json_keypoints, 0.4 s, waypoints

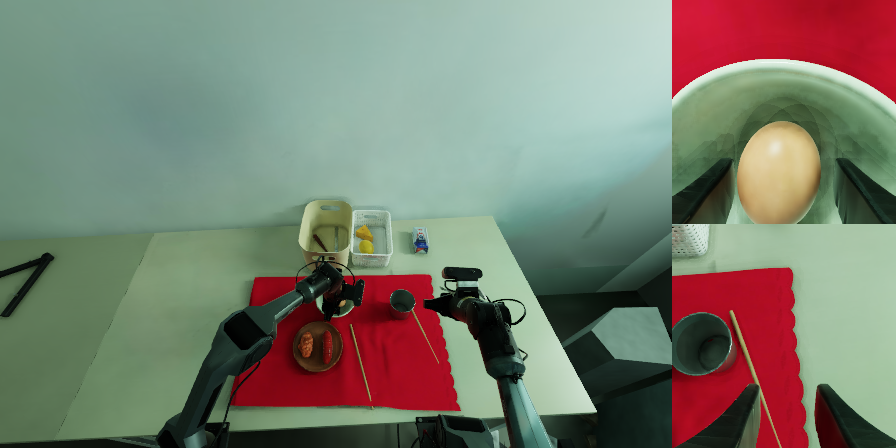R 265 -336 217, 56 -7 -83, -14 -99 0, 31. L 377 -38 39, 20 -5 -98, -94 26 -21, 57. Camera -76 -53 920, 67 0 -75, -3 -100 -3
{"right": {"points": [198.3, -326.8, 316.0, 268.6, -310.3, 216.8, 261.6, -361.2, 216.7]}, "left": {"points": [352.4, -31.1, 156.5, 340.8, -27.6, 31.1, 413.0, -47.6, 47.3]}}

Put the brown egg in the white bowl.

{"right": {"points": [198.6, -326.9, 316.1, 268.9, -310.0, 216.9, 261.8, -361.7, 216.7]}, "left": {"points": [347.8, -27.9, 183.0, 335.9, -24.3, 57.6, 408.6, -44.7, 73.8]}}
